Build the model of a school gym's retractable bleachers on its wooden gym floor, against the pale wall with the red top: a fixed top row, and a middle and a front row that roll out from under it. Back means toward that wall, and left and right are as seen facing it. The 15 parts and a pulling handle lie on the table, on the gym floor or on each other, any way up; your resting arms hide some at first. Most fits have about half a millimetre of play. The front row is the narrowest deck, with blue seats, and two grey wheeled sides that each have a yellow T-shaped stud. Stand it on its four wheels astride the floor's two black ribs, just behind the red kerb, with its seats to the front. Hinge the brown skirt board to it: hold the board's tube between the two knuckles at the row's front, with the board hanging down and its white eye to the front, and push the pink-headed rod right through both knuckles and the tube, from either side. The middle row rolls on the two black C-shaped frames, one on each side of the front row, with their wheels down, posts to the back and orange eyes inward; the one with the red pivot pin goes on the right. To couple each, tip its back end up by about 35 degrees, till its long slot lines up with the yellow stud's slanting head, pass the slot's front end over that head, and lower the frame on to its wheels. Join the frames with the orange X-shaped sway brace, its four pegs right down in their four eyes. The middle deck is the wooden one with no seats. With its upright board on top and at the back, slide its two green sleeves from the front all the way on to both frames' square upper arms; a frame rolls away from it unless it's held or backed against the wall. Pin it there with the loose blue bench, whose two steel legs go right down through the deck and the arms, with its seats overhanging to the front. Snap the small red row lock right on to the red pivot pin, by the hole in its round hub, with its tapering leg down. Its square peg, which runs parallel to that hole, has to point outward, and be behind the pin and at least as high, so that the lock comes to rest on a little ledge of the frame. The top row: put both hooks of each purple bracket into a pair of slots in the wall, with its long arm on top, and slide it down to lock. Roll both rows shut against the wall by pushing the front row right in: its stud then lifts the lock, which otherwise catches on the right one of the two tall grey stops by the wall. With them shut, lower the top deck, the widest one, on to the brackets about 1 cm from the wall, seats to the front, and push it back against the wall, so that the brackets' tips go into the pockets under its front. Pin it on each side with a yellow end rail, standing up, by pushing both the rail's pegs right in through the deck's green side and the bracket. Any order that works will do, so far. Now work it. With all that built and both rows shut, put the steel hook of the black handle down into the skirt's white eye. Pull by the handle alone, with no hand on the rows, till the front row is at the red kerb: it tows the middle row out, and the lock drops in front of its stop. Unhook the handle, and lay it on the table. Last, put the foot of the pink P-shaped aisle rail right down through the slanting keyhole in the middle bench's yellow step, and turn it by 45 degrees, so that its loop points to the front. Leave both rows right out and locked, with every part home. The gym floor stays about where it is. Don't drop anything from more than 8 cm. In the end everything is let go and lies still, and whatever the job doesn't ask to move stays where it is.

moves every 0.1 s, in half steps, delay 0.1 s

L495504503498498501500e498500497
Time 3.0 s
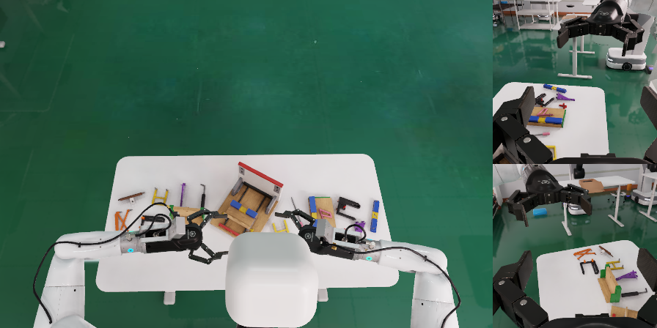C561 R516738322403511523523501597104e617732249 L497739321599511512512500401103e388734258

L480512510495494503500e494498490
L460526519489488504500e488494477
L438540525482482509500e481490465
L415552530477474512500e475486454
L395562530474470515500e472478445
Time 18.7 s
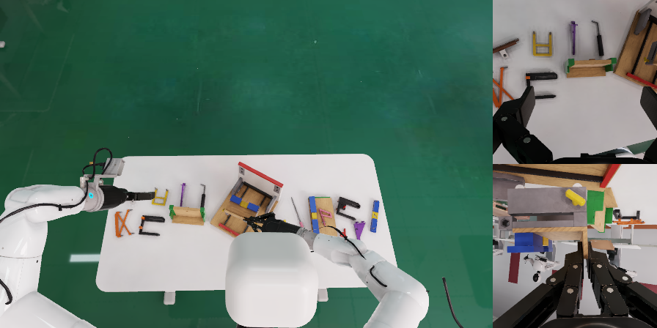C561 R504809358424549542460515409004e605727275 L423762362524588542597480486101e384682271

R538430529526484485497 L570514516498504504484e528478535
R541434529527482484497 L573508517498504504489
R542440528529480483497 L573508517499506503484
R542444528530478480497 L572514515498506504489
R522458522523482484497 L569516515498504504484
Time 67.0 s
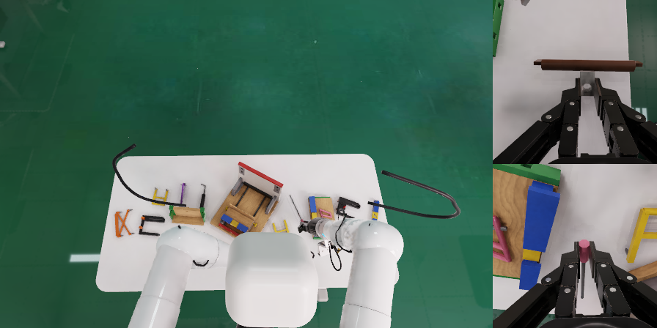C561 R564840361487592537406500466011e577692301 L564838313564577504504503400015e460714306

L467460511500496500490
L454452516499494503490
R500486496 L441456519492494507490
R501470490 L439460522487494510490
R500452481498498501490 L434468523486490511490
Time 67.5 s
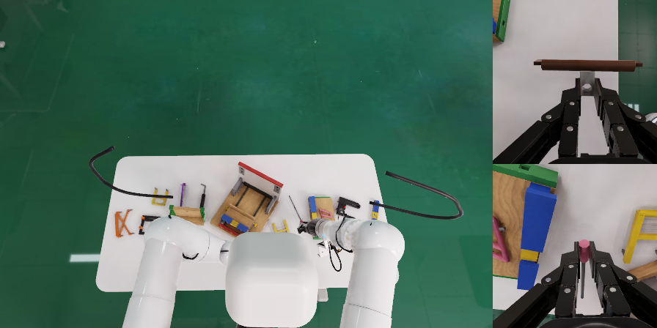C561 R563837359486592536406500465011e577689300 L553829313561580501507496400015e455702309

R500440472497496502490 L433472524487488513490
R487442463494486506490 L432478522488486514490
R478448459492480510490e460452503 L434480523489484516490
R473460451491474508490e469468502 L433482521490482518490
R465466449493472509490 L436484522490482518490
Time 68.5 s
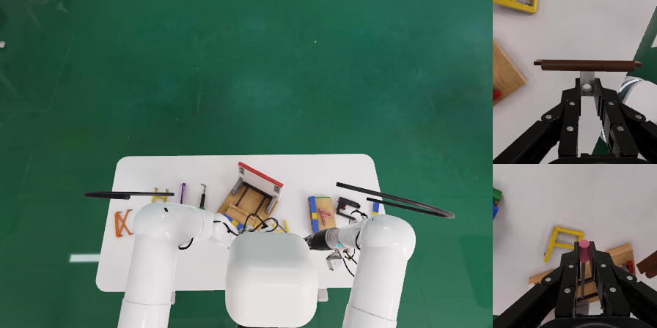C561 R551822332464592515430484430011e576677299 L518822323534594500545484412015e459676306

R457518447502466508490 L438496525497476518490
R457532470504472502490 L437500524500476519490
R454544490506476499490 L439500527501476518490
R455546503504484500490 L440504529502474515490e523490491
R458544508500494500490 L440506531502472515490e519496493
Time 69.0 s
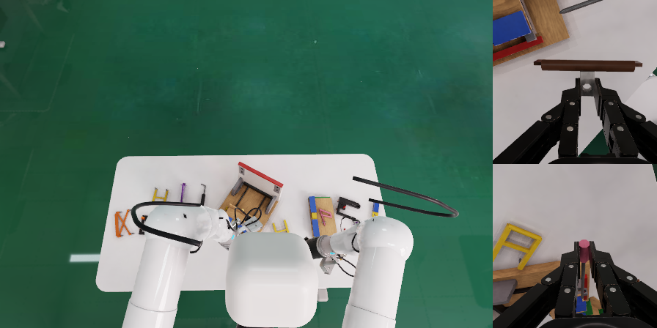C561 R540830327459591510449486415011e577683300 L501823329518598505568491427015e467671303

R469534511 L441512533505474516490
R475526508 L443516534506474515490
R487514505 L456524536503476512490
R495506499 L467528534500480512490
L480524521500486507490
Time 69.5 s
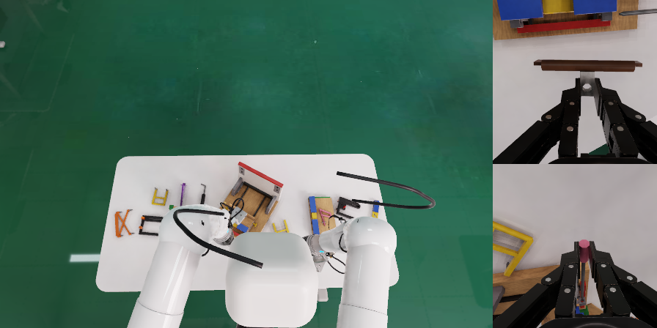C561 R535835329459591509450486414011e572689302 L487827339504599511584503446015e473674302

L492524514498494504490
L498524515
L499522517498498501490
L496520509
L496516509499498503490
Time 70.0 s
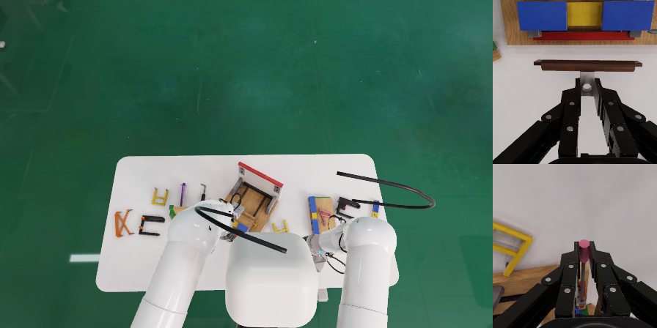C561 R535835329459591509450486414011e572689302 L486832344502599510586504449015e475682303

L498512504e486516508
L503510505e484514508
L502510508
L502512508
L503512505
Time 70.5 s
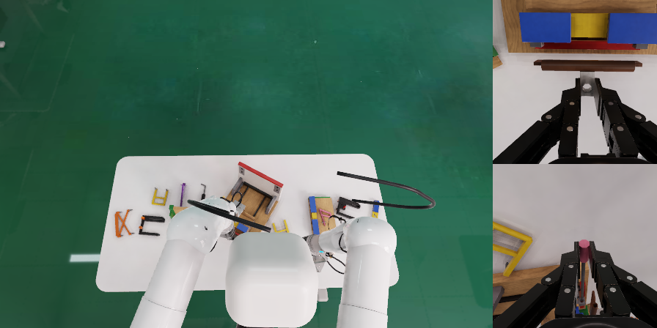C561 R535835329459591509450486414011e572689302 L487834346501599510586504449015e474685304

L499508503
L499504498
hold
hold
hold
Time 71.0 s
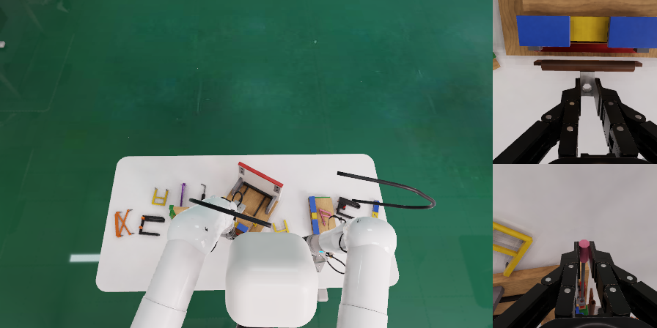C561 R535835329459591509450486415011e572689302 L487835346501599510586504449015e474687305

hold
L500502504
L502504508
L505506509
L503506505
L503504505
L503502505e489508504
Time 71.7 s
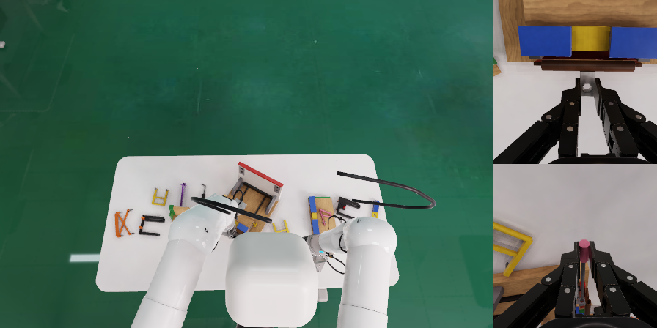C561 R535835329459591509450486415011e572689302 L488836348501599510586504449015e474689305

L503502505e489506504
L503502505
L503500505
L504500507
L504500507
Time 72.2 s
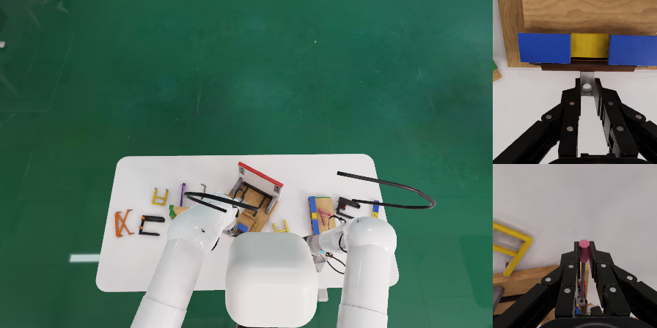C561 R535835329459591509450486415011e572689302 L489836350501599510586505449015e473691305

L504500507
L503500505
hold
hold
hold
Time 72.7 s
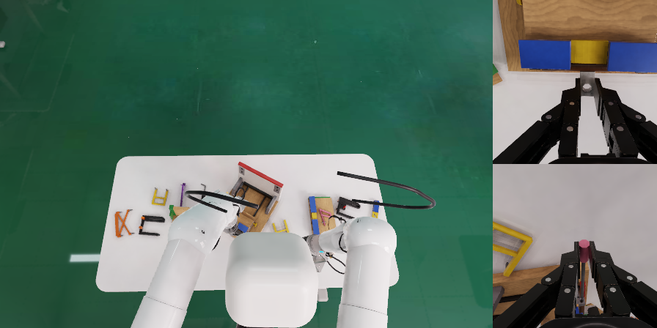C561 R535835329459591509450486415011e572689302 L489836350501599510586505449015e473692305

L501500502499502498490
hold
hold
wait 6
R498498504
R494496506497502499490
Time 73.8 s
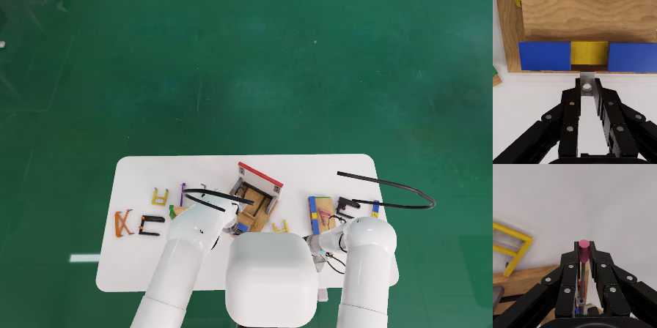C561 R535835329459591509450486415011e572689302 L490836350501600510586504448015e473693306

R490498506
R485500506
R487500505
R487500505
R485498506
